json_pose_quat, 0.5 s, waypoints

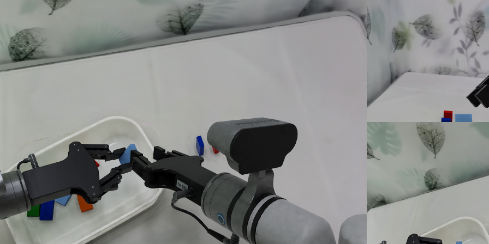R 369 51 149, 62 56 -55, 26 -81 -53, 32. L 384 94 109, 29 -91 -30, -95 -31 0, 18. Camera 139 33 747, 42 -5 -91, -13 -99 0
{"right": {"position": [0.369, 0.051, 0.149], "rotation": [0.310, -0.879, -0.020, -0.362], "gripper": 0.032}, "left": {"position": [0.384, 0.094, 0.109], "rotation": [0.348, 0.651, -0.475, 0.479], "gripper": 0.018}}

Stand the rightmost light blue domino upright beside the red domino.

{"right": {"position": [0.390, 0.070, 0.131], "rotation": [0.310, -0.879, -0.019, -0.361], "gripper": 0.033}, "left": {"position": [0.384, 0.092, 0.111], "rotation": [0.351, 0.650, -0.474, 0.480], "gripper": 0.014}}
